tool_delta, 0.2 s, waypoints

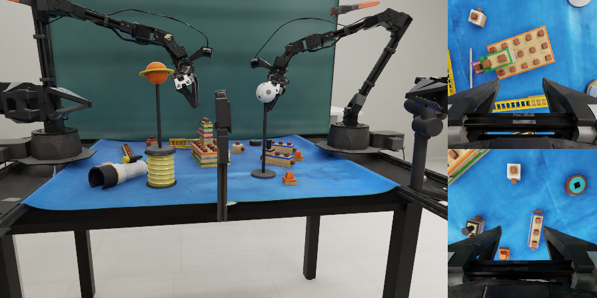R 162 101 1125, -32 94 9, 31 1 95, 55. L -91 78 1010, 40 92 3, -1 3 -100, 56. Camera 274, 0 22 98, 100 0 0

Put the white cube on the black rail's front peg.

R463507491499508499501 L525480509499497505501
